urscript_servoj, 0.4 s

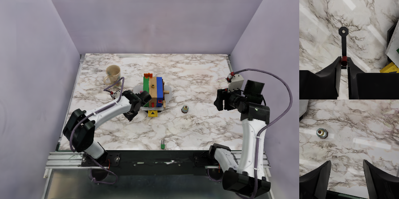R joints -16 52 65 -58 -21 -20, 234 -316 241, 73 17 -67, 23 -97 1, 60. L joints -45 89 66 -67 -28 -92, 222 154 92, 33 34 -88, 73 -69 0, 10. Camera -162 46 951, 50 -1 -87, -1 -100 1
servoj([-0.2842, 0.9067, 1.1267, -1.0070, -0.3712, -0.3562]) # right
rq_move(70) # right
servoj([-0.7901, 1.5599, 1.1465, -1.1694, -0.4880, -1.6044]) # left
rq_move(223) # left

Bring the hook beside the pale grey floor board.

rq_move(69) # right
servoj([-0.8539, 1.5875, 1.0330, -1.0708, -0.5418, -1.6942]) # left
rq_move(255) # left
